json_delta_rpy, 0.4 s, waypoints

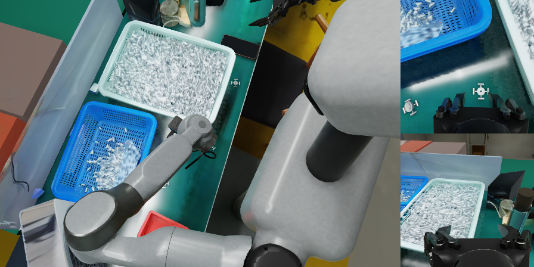R 300 -452 298, 75 31 -58, 38 -93 -1, 89. L 348 -25 46, 29 -3 -96, -11 -99 0, 45. Camera 149 207 1109, 14 -27 -95, -89 -45 0

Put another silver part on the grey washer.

{"left": {"position": {"x": 2.3, "y": -9.9, "z": -8.6}, "rotation": {"roll": 0.0, "pitch": -0.5, "yaw": -0.1}, "grip": 0.51}}
